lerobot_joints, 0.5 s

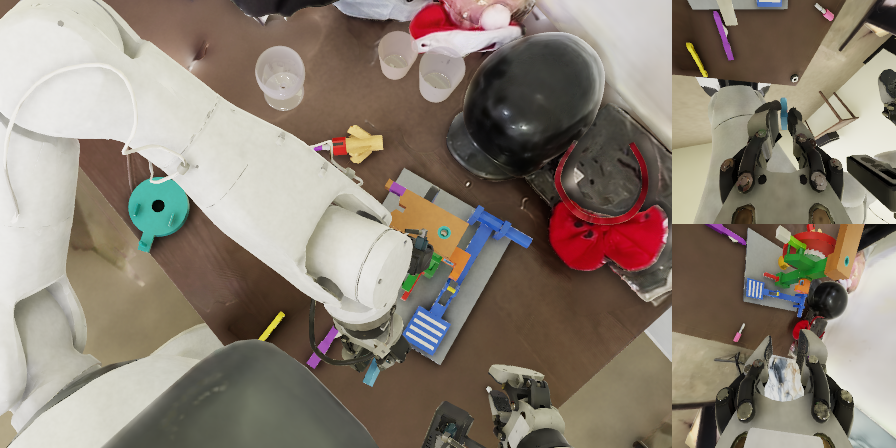R joints 46 -6 -35 -137 -51 -49 24, 327 -161 285, 31 54 -78, 75 37 55, 34. L joints -45 -67 30 -118 -123 42 -9, 247 -33 275, -17 -38 -91, 28 -90 33, 9. Camera 203 -3 1264, 13 12 -98, 69 -72 0
{"right_j1.pos": 46.4, "right_j2.pos": -6.2, "right_j3.pos": -34.8, "right_j4.pos": -137.3, "right_j5.pos": -51.4, "right_j6.pos": -48.6, "right_j7.pos": 23.9, "right_grip.pos": 28, "left_j1.pos": -45.2, "left_j2.pos": -67.3, "left_j3.pos": 30.4, "left_j4.pos": -117.8, "left_j5.pos": -123.3, "left_j6.pos": 41.7, "left_j7.pos": -8.8, "left_grip.pos": 7}

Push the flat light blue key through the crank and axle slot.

{"right_j1.pos": 45.2, "right_j2.pos": -7.5, "right_j3.pos": -34.3, "right_j4.pos": -136.3, "right_j5.pos": -65.4, "right_j6.pos": -47.6, "right_j7.pos": 12.0, "right_grip.pos": 28, "left_j1.pos": -43.3, "left_j2.pos": -66.1, "left_j3.pos": 32.9, "left_j4.pos": -108.1, "left_j5.pos": -111.4, "left_j6.pos": 38.5, "left_j7.pos": -23.6, "left_grip.pos": 0}
